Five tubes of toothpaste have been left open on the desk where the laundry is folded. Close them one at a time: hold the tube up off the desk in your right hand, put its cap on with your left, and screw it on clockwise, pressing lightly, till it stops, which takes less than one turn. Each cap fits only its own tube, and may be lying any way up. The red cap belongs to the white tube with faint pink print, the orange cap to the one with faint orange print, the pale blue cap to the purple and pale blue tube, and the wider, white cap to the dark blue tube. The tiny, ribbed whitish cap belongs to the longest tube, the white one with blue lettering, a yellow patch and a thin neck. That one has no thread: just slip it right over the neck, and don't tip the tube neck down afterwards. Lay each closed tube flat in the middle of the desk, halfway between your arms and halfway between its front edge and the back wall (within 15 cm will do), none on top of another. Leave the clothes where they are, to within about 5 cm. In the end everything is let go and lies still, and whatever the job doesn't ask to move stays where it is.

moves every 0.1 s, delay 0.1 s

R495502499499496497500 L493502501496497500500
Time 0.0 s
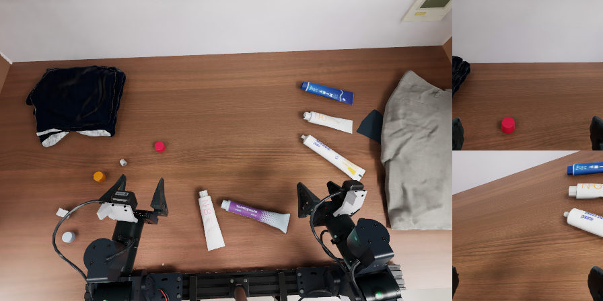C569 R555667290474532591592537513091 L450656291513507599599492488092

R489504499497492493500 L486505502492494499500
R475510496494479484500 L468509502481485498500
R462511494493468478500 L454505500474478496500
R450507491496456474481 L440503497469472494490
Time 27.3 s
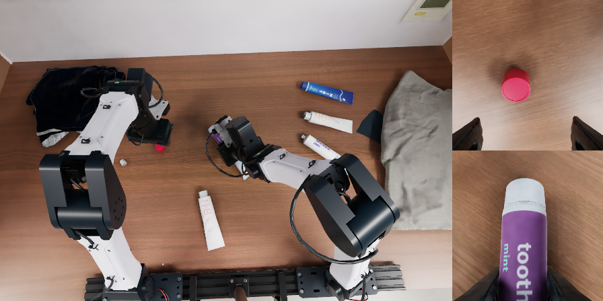C569 R497697332459574553579501561029 L448687327504600500598496482064

R500505499 L493509503499499505500
R500505498 L493509503498499505500
R500505498 L495507502499499504500
R500505498 L496505502
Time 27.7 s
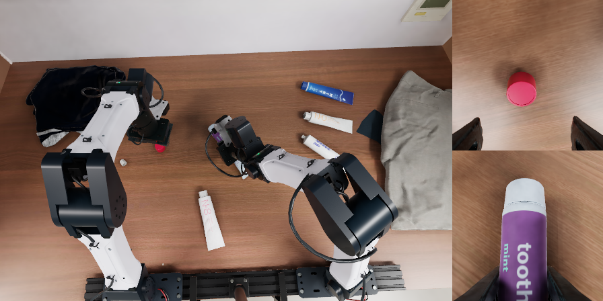C569 R497697332458574553579501561029 L447688328502600499598498483064

R500505498 L498501501
R500504498
R500503498
R500502498
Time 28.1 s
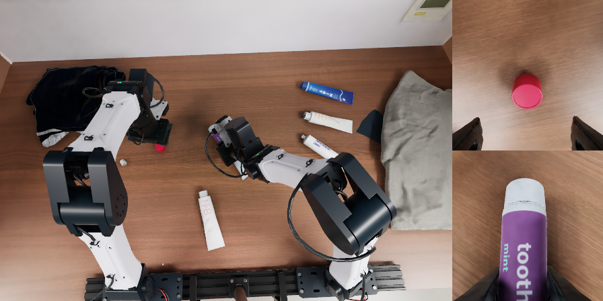C569 R496698332459574553580502560029 L446689328500600499599500483064

R501502498
R501502498
R501502498
R501502498
R501502498
R501502499
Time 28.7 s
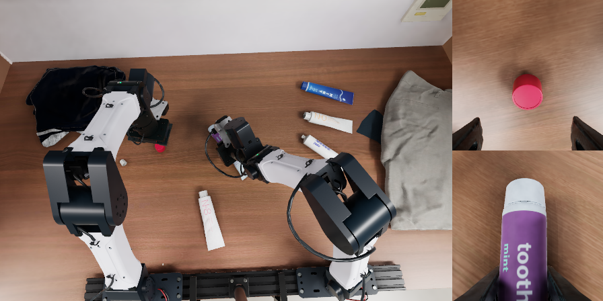C569 R496698332459574553580502560029 L446689328500600500599500483064

hold
hold
hold
R500500500500500500514 L500506499
R500500500500500500513 L500512498498500499500
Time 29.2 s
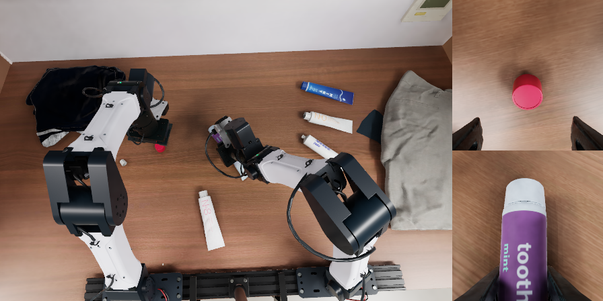C569 R496698332459574553580502560030 L446689329500600500599500483064

R500500500500500500511 L500523495497500499500
L500532492496500499500
R501496500 L500531490496500499500
R501492500 L500526488495500499500
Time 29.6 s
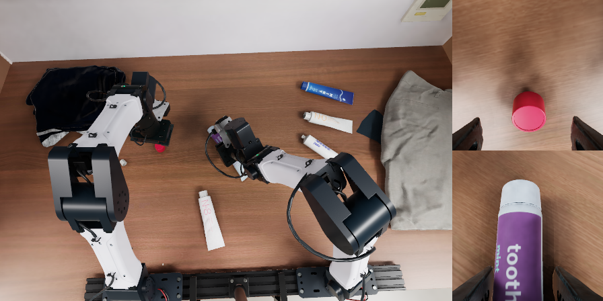C569 R496698332459574553580502560042 L446695330500600501599501483064

R501472498 L500517490496500499500
R501451496 L500511491497500499500
R489437480500505502507 L500508492
R474432466501509503507 L499507492
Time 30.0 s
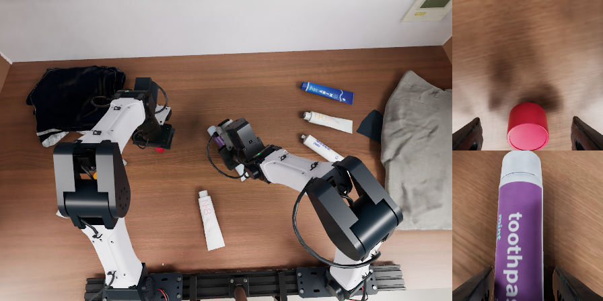C569 R499697327463580548581502559043 L446699329500600500599500483064

R467451448500514502510 L499506492
R471472441500520501507 L500506491
R482484438502524501511 L500506492
R491489436505527501508 L500506492
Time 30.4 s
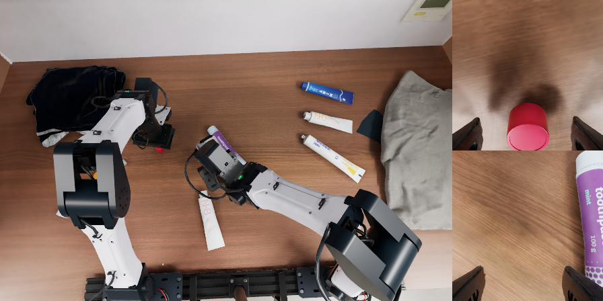C569 R488687306469583546584501554056 L446699329500600500599500483064

R501487434510527504500 L500504494
R506485435515527506500 L500503495
R511491452516524508500 L500502497
R511497470516521511500
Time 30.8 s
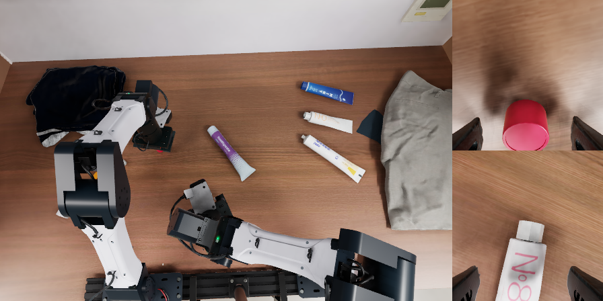C569 R484688279480581556591495540062 L447700328500600498599500483064

R512500491512517509500
R509500503508512507500
R505499507505508504500
R505500506503505501500
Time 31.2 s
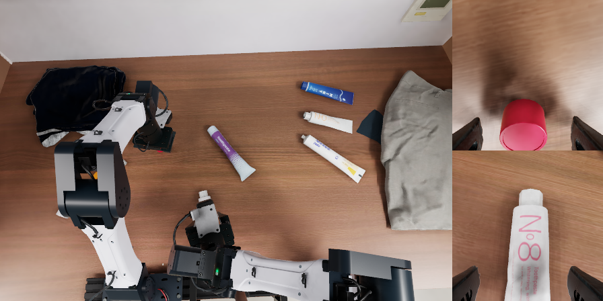C569 R486689273482573566596499528062 L447700327500600498599499483064

R504500504503503500500
R504499504502502499500
R504499504502502499500
R504500503
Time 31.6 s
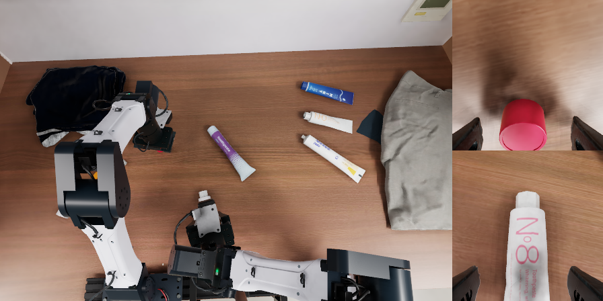C569 R486689273482572567597500525062 L447700327500600498599499483064

R504500503
R503500502
R503500501
R502501501
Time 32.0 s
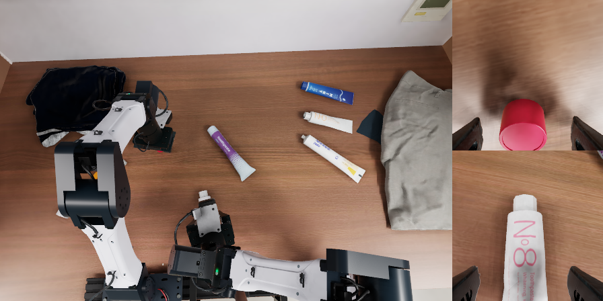C569 R486689274483571568597500524062 L447700327500600498599499483064

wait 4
R499504503 L499499502
R497509506 L499498503
R495518511500499500500 L499498503500500500460
R494523516 L500498503500500500460
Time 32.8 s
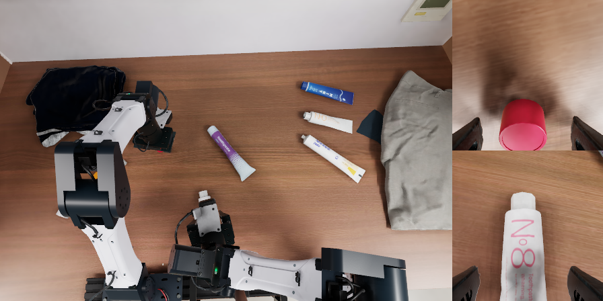C569 R486691275484571568597500524062 L447701327500600497598499483054

R497522514 L500497503501500500477
R498519510499497498500 L500497503501500500492
R496511505499497499500 L500497503501500500492
R496506503499497499500 L500496503501500500492
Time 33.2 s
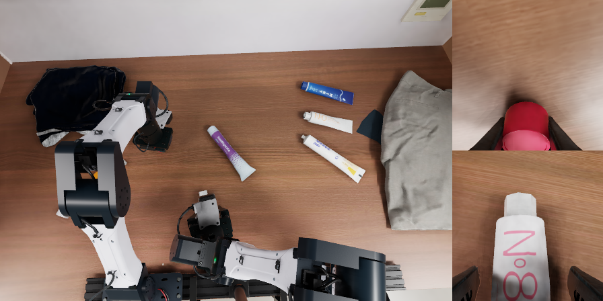C569 R486698279485571569597499523062 L447701327500600497598499483029

R496503502499497500500 L500492503
R496501502 L500488504
R497501501 L510474497498489494490
R497501500 L520463489496478488490
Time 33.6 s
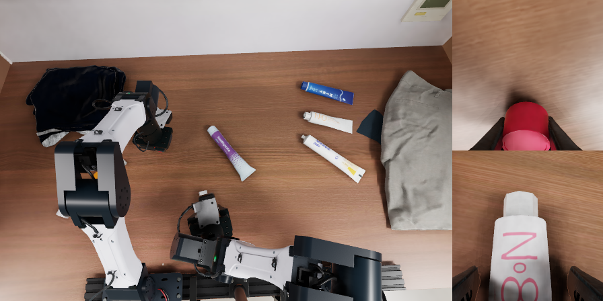C569 R486699280484571569597498524062 L447700326501600495599498483029

R496500500 L534457481491462481490
R496500500 L544451477489449477490
R497500500 L550446477484442476490
R498500500 L552445474478439475490
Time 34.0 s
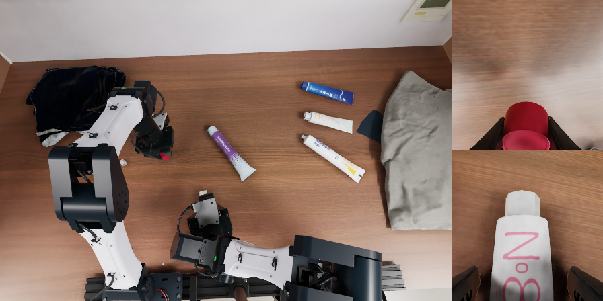C569 R485699280483571568597499525062 L457689316524595482595481526029

L551447471470439476490
L549447469464440477490
L546444471458442479490
L543441473455444479490
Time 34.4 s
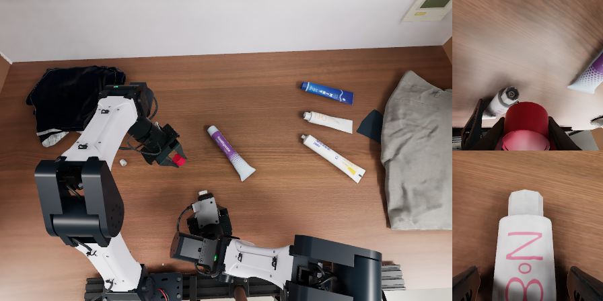C569 R485699280483571568597499526062 L471674306555579474560484579029

L539440477452447481490
L536440479448450481490
L529454485452457483490
L524468489456464484490
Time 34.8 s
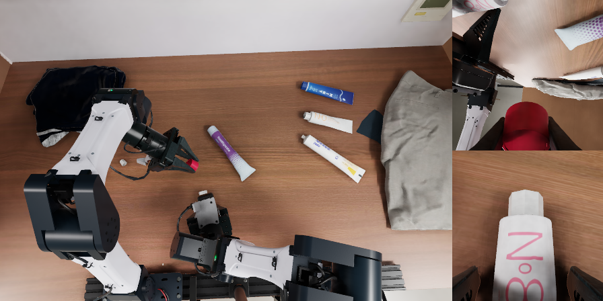C569 R485699280483571568597499526062 L482660299579555474516522596029

L515482492469475489490
L508491496482485493490
L504492498492491496490
L502492498496495497490
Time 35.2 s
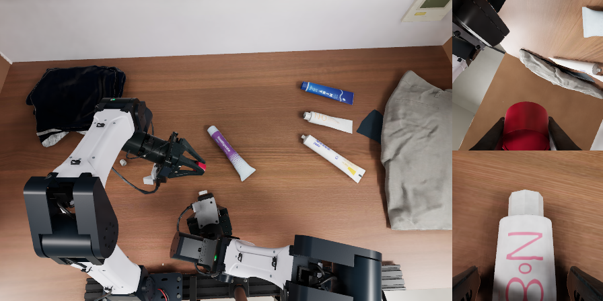C569 R485699280483571568597499526062 L486658298587543477501544590029

L501492497498496498490
L500492497499497498490
L500493497499497498490
L500493497499497498490
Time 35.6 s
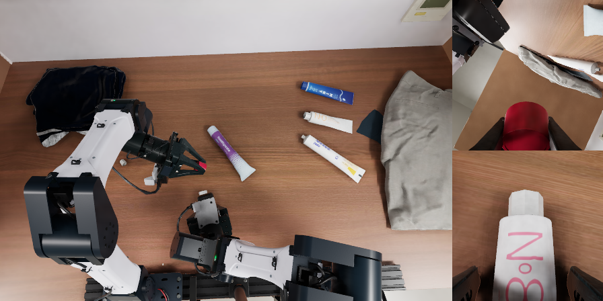C569 R485699280483571568597499526062 L486658298588542478500546589029

L500493497
L500495499
L500498499
hold
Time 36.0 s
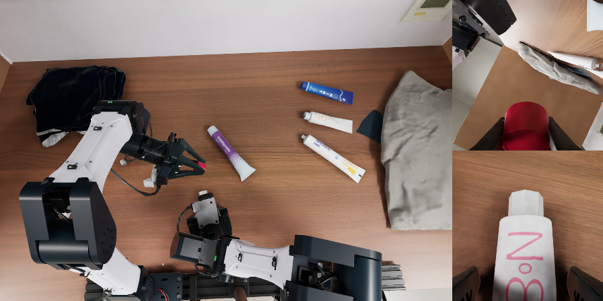C569 R485699280483571568597499526062 L486656297589541480499546589029

hold
hold
hold
L501507501501499498490
L501513501500499496490
